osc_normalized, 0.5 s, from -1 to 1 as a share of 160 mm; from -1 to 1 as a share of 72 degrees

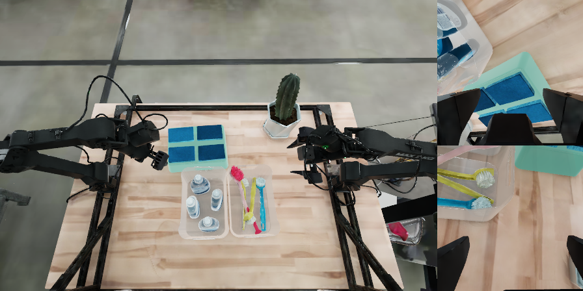R 46 -235 170, 12 60 -79, 98 7 21, 79. L 48 233 171, 7 -34 -94, 50 83 -26, 79. Camera -255 13 928, 42 1 -91, 0 -100 -1

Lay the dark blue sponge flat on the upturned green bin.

[0.000, 0.000, 0.000, 0.000, 0.000, 0.000, -0.99, -0.009, 0.007, 0.003, -0.005, -0.007, -0.028, -0.99]
